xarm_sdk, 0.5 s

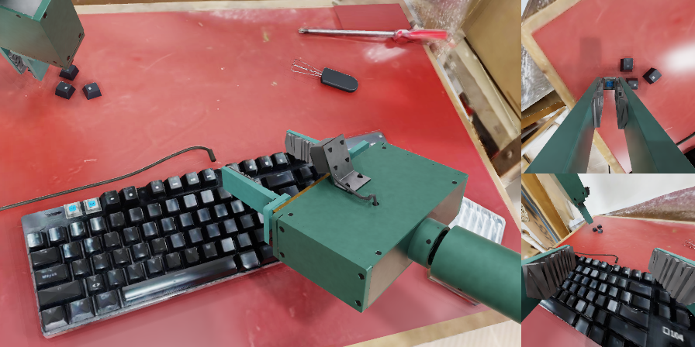R 381 5 105, 75 47 -47, 46 -87 -16, 80. L 578 224 39, 21 -13 -97, -50 -87 1, 14. Camera 169 145 509, 43 -28 -86, -23 -95 19
right.set_servo_cartesian([381.3, 4.6, 105.3, -161.1, -60.4, 11.0])
right.set_gripper_position(848)
left.set_servo_cartesian([578.3, 223.7, 38.7, 179.7, -14.5, -29.8])
left.set_gripper_position(144)

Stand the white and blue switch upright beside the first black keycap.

right.set_servo_cartesian([345.5, -79.8, 106.9, -164.1, -48.2, -8.0])
left.set_servo_cartesian([578.5, 225.5, 12.9, 179.6, -14.5, -29.8])
left.set_gripper_position(85)
